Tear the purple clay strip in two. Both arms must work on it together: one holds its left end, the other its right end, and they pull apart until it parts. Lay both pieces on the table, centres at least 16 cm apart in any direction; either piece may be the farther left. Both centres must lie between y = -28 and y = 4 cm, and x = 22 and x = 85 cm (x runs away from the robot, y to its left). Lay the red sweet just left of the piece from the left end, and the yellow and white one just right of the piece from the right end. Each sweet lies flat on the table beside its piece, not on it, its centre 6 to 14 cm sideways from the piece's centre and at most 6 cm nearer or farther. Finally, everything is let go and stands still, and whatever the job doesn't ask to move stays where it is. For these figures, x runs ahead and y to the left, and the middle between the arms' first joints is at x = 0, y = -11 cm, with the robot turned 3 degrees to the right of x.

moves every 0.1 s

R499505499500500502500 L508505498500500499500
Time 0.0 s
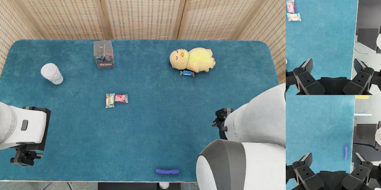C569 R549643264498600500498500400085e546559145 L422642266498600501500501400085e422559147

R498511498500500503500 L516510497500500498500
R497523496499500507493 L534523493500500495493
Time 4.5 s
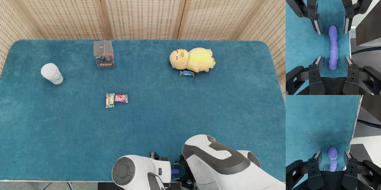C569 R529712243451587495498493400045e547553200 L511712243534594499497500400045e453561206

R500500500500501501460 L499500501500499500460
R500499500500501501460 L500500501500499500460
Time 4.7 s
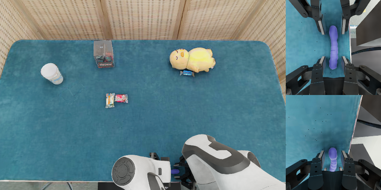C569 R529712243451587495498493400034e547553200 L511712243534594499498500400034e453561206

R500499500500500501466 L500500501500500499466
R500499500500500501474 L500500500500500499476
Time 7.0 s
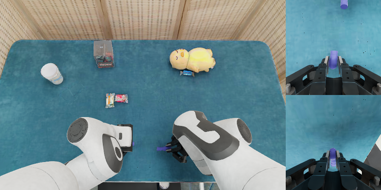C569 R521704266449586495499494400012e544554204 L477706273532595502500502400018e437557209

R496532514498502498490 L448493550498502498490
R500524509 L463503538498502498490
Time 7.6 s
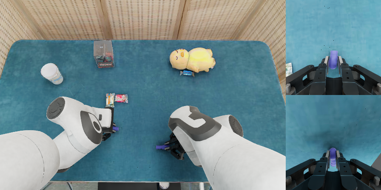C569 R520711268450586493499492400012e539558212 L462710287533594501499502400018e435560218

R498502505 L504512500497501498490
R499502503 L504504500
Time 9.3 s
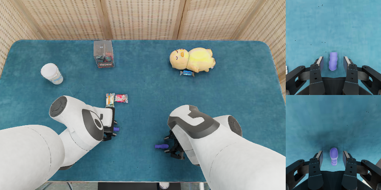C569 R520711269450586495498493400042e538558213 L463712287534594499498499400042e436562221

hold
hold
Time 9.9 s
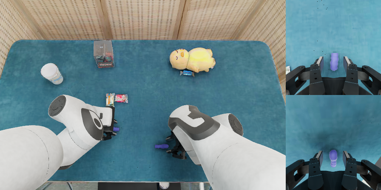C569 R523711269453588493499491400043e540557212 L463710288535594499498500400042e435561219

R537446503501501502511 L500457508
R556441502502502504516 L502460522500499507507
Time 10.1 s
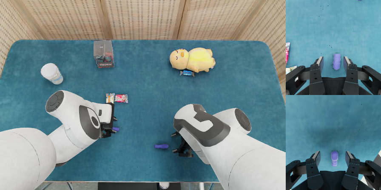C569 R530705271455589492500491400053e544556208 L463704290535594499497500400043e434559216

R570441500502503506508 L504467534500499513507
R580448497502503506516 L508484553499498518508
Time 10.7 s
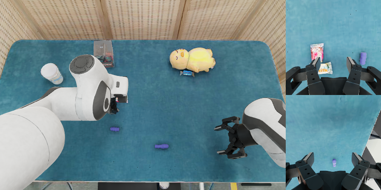C569 R568687270451587496496493400079e557553194 L468695314512599501496501400055e439563221

R562474504501498502505 L506537555499497516500
R546482504500497502506 L502539537499498511500
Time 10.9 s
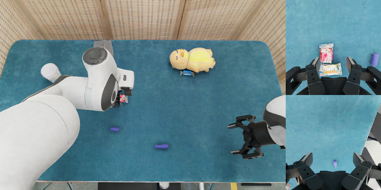C569 R578683271451587497495494400083e559553193 L469699321506600501497501400055e443567227

R534488503499497502500 L500536524499498508500
R519494502499497502500 L498526514499498506500
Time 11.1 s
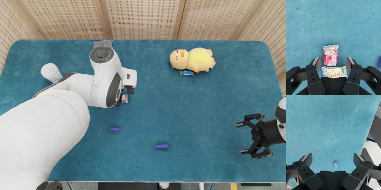C569 R583681271451587497495494400085e559553195 L470703323503600500497500400055e446571231

R509498501499497501500 L497517510500498504500
R504499500499497502500 L498509508500498504500
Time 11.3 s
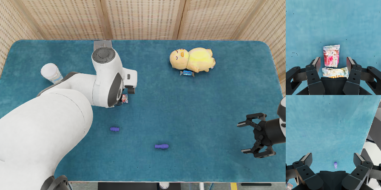C569 R584681271451587497495493400085e559553196 L469705324503600499497500400055e446572232

R501498500499497502500 L498506506501498503500
R501497500500497502500 L498506505500498503500
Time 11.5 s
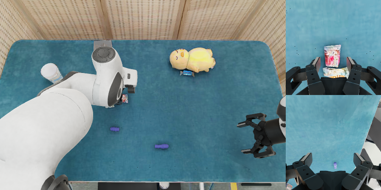C569 R584681271451587496495493400085e559553196 L469705324503600500497500400055e446572232

R501497501500497502500 L498506504500498503500
R501497501 L499507503
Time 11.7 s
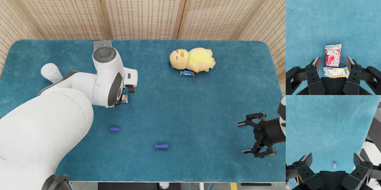C569 R584681271451587495497493400085e559553197 L469705325501600500498500400055e447573233

R501498500 L500506503
L500504502
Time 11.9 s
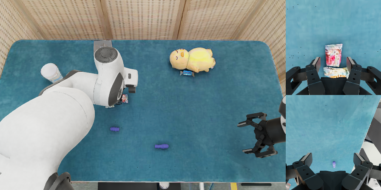C569 R585680271450587495498492400085e559553197 L469706325500600500499500400055e447574233

L501502501
hold
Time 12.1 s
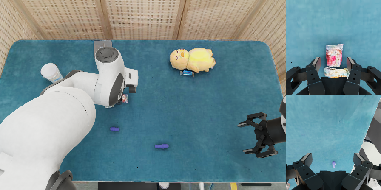C569 R585681271450586494498492400085e559554198 L469707326500600500499500400055e447574234

L501498499
L501498499
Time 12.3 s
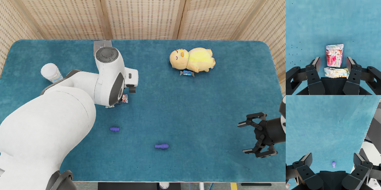C569 R584681271450586494498492400085e559554198 L469707326500600500499500400055e447574234

L501498498
L501499498
L500499498
L500498498
L500498499
L499498499
L499498499
L499498499
L499498499
L499499499
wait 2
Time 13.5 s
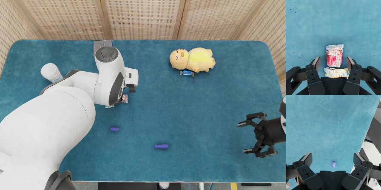C569 R584681271450586494498492400085e559554198 L469706326500600500499500400055e447574234

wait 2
L501509498500499500500
L501518497500497500500
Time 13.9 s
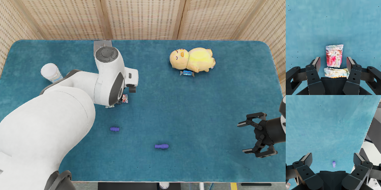C569 R584680271450586495498492400085e559554198 L469707325500600499499499400055e447574234

L501525497500496500500
L501531499501495500500
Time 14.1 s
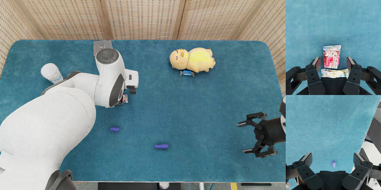C569 R584680271450586495498492400085e559554198 L469709324500600498501498400055e447575234

L502526503502496500500
L502520506503497500500
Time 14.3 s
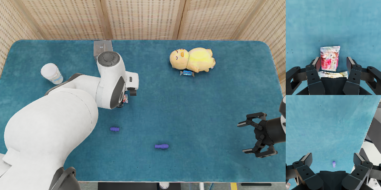C569 R584680271450586495498492400085e559554198 L469712323499600497502497400055e448576235

L503513507503498499500
L503509508503498499500
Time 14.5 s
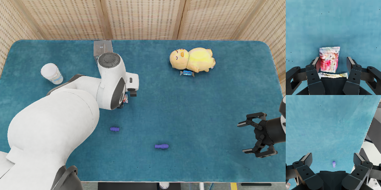C569 R584680271450586495498492400085e559554198 L469713323499600497502497400055e448576236

L503507508503499499500
L503507508503499499500
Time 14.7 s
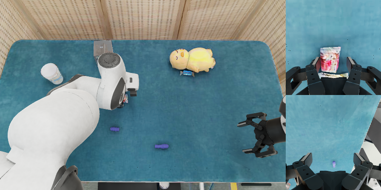C569 R584680271450586495498492400085e559554198 L469713323499600498502498400055e448576236

L502507507
L502506505
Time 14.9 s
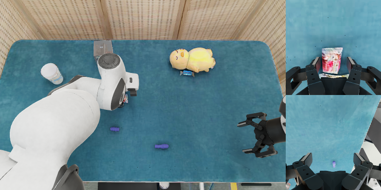C569 R584680271450586495498492400085e559554198 L469714324499600499503499400055e448577236

L502504503500499499460
L502502503500500500460
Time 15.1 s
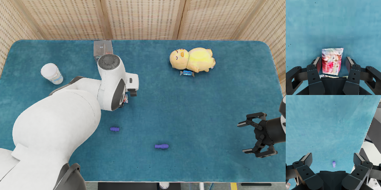C569 R584681271450586495498492400085e559554198 L469715324500600500504500400047e449577237

L502500503500501500460
L501498500500501500460
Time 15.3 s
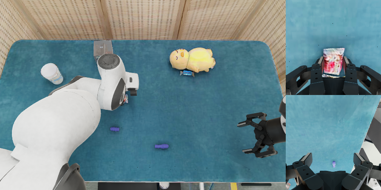C569 R584681271450586494498492400085e559554198 L469714325500600500504500400038e449577237

L500499500500501500463
L500499500500501500463
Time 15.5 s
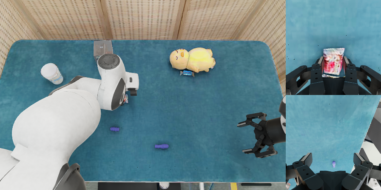C569 R584681271450586494498492400085e559554198 L469714325500600500504500400038e449577237

L500499500500501500463
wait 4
L500490500
L500481499
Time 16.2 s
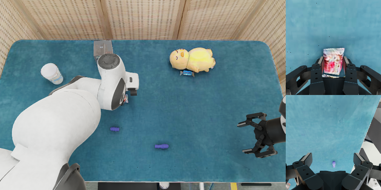C569 R584681271450586494498492400085e559554198 L469714325500600501504501400038e449577236

L495466493
L489454485
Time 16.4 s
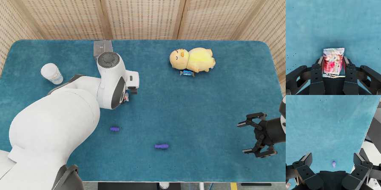C569 R584681271450586494498492400085e559554198 L470712326501600502504502400038e448577236

L475455467
L460462449497501502490
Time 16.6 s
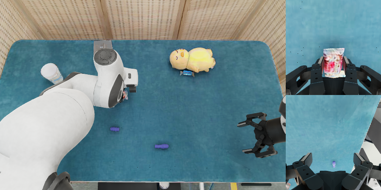C569 R584681271450586495498492400085e559554198 L468705325502600503504503400038e446572232

L446474430497501502490
L438483417497501502490
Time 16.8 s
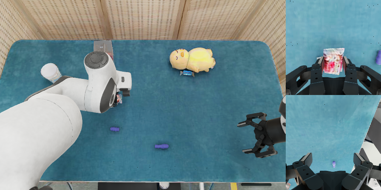C569 R584681271450586495498492400085e559554198 L461702318500600501505501400038e442567227

L437488415
L440490417
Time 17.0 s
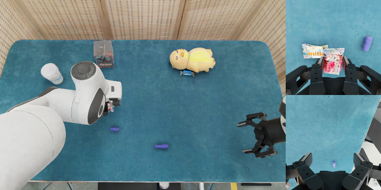C569 R584681271450586495498492400085e559554198 L452702307499600500505500400038e438562221

L451498428
L460505440
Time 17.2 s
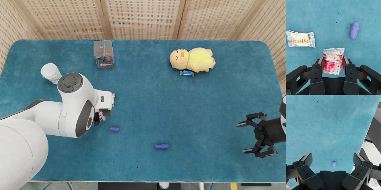C569 R584681271450586495498493400085e559554198 L445702298499600500505500400038e434559216

L473516456
L482525469
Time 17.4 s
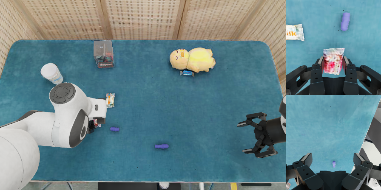C569 R584680271450586495498493400085e559553197 L441705293500600500505500400038e432558215

L490526480
L495526488
